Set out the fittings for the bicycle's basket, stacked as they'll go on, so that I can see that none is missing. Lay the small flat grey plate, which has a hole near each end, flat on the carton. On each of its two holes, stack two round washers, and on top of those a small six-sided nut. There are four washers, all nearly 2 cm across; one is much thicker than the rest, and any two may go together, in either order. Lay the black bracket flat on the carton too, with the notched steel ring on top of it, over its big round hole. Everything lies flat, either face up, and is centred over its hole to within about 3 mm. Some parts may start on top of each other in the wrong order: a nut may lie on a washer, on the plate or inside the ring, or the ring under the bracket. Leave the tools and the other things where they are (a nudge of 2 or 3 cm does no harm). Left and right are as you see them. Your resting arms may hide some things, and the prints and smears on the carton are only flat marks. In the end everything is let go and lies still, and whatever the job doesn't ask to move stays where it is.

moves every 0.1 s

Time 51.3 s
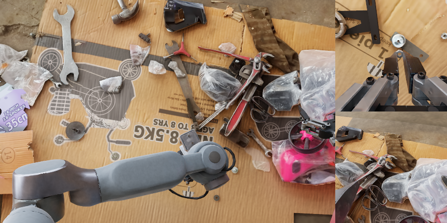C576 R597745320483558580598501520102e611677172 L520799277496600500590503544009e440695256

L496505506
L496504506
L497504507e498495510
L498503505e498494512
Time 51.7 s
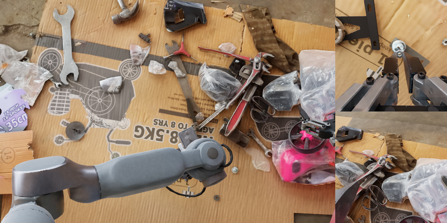C576 R597745320483558580598501520102e611677172 L519801279496600500590503544009e439695257

L497503504
L498504501
L499503500
L500502499
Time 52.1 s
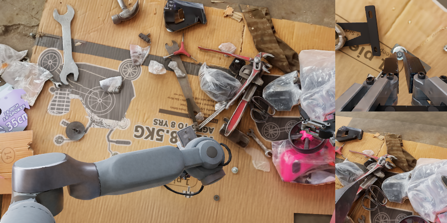C576 R597745320483558580598501520102e611677172 L518802280496600500590504544009e439694259

L501501499
Le500498505
L501500499e500498505
L501500501
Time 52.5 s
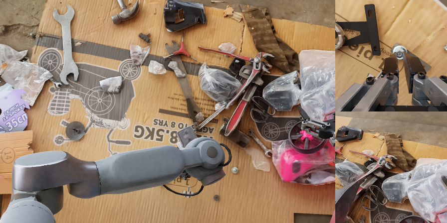C576 R597745320483558580598501520102e611677172 L518803280496600500590504544009e440693260

hold
hold
hold
hold
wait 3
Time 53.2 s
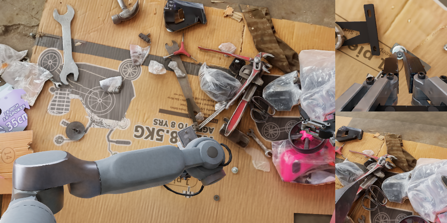C576 R597745320483558580598501520102e611677172 L518803280496600500590504544009e440693260

R500500500500500500460 L500500500500500500520
R500500500500500500460 L500500500500500500520
R500500500500500500460 L500500500500500500515
R500500500500500500460
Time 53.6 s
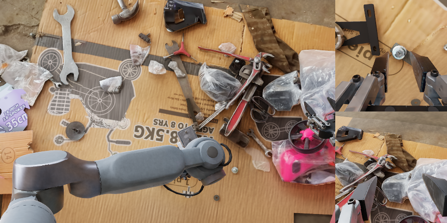C576 R597745320483558580598501520055e611677172 L518803280496600500590504544028e440693260

R500500500500500500469
R500500500500500500481
R500500500500500500494
hold
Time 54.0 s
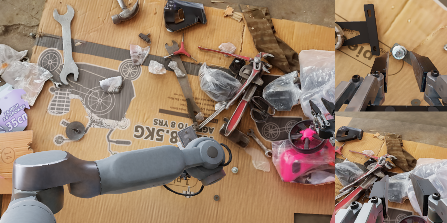C576 R597745320483558580598501520031e611677171 L518803280496600500590504544028e440693260

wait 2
L500497500
L500494500
R495501495 L499488500
R490503490498500500500 L497484500
R477509477493500499500 L490469501
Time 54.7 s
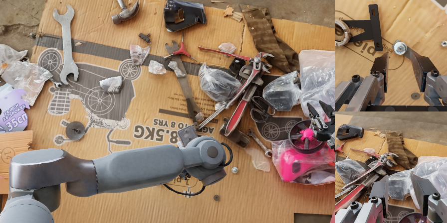C576 R594746317484560578598501519031e610676170 L517797279495600500590504544028e436692261

R467512467489500497500 L483456501e471483512
R457515460486499498500 L472449504e459476513
R454517458485499498500e500495493 L464448504
R454521457485499497500e500498498 L455453502
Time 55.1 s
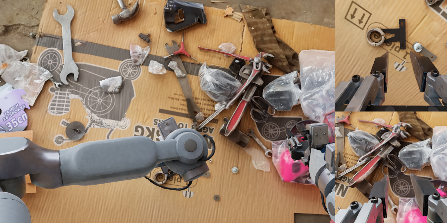C576 R580753301488576564598501518031e609675168 L504779280495600500590505544028e421683265

R453524456484498497500 L453456503
R453526458484499498500 L449461503e447461496
R455527460485498497500 L447464504e448456493
R457531460484497497500e530502554 L450472504
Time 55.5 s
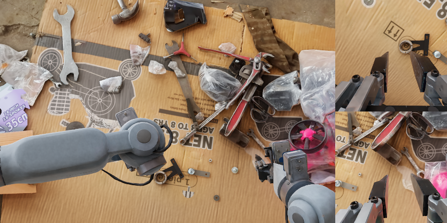C576 R562765284490589545599502517031e618674178 L482764282496600500590504544028e401669263

R457533460484497497500e515512553 L456479502
R463536464485498496500 L471487502
R462539464485498496500 L481492503
R465543467484499497500e482527542 L493496501e493486503
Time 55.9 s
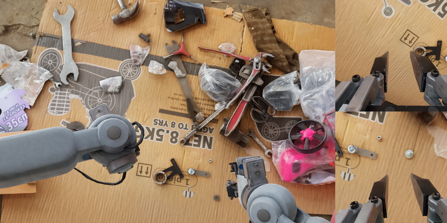C576 R546780268493597523598503518031e618682195 L471760283496600500590504544028e391660259

R468546470484499497500e478526542 L497498501e497488507
R480545481487499496500
R485542485489499496500
R495531493492500497500e489509528
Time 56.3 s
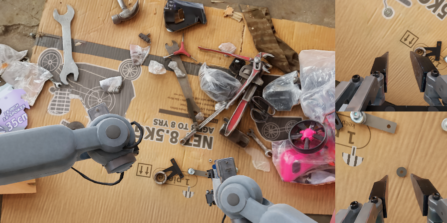C576 R537797260497600504598503518031e610690208 L471760283496600500590504544028e391657261

R499521498495499498500e497503527
R503510503 Le499493506
R501503500 Le499493506
R498500499
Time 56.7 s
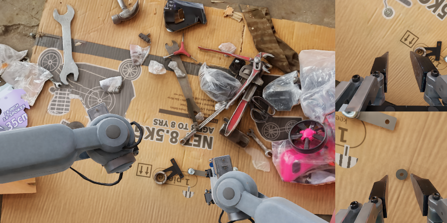C576 R538800260498600501598501519031e610691214 L471760283496600500590503544028e391656262

R498500500
R498500500
R498500500
hold
hold
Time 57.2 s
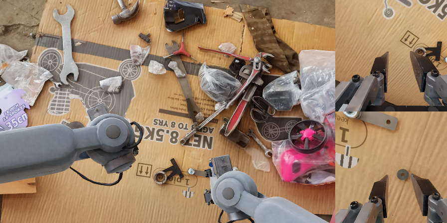C576 R537800260498600501598502519031e610691214 L471760283496600500590504544028e391656262

hold
hold
R501502499
R503505498
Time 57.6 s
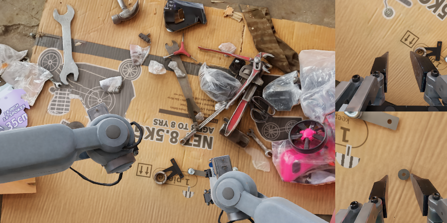C576 R537801260498600501598502518031e610691214 L471760283496600500590504544028e391656262

R505506498e509494515
R507507498e511492520
R508505501
R505504499
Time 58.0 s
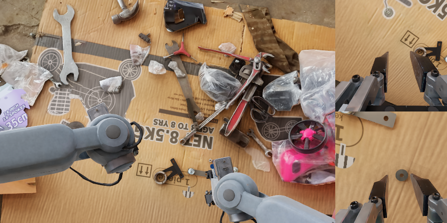C576 R538803259498600501598502518031e612689219 L471760283496600500590504544028e391656262

R503503499e506494515
R503503500e507492520
R505502503
R504502501
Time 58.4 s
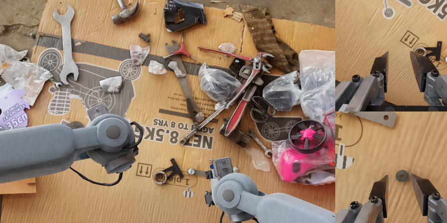C576 R538804259498600501598502519031e614688224 L471760283496600500590504544028e391656262

R503502500e504494513
R503503500e505493517
R504502502
R504502500
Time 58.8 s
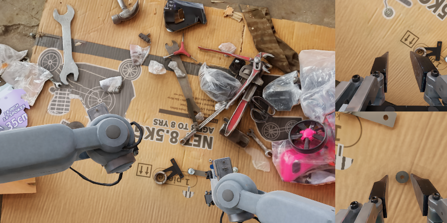C576 R538805259498600501598502519031e614686229 L471760283496600500590504544028e391656262

R503503499
R503503500e503495512
R502502500e503494515
R500500500500500500500
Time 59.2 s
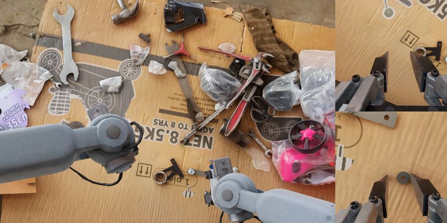C576 R537805259497600501598502518031e615685232 L471760283496600500590504544028e391656262

R500500500
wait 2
R501501500
R501502500
R501502500
R501502500
R501502500
R501502500
R501502500
R501502500
R501502500
R501502500
R501496500
R501490499
